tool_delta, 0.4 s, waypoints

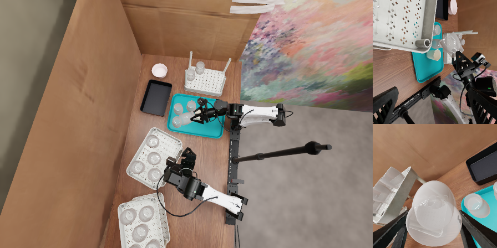R 42 1041 337, -95 29 -10, 12 65 75, 59. L 3 947 94, 2 65 76, 19 -75 63, 90. Camera 1310, 0 96 27, 100 0 0

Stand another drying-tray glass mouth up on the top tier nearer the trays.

R490435473532519499482 L486539517485483476501
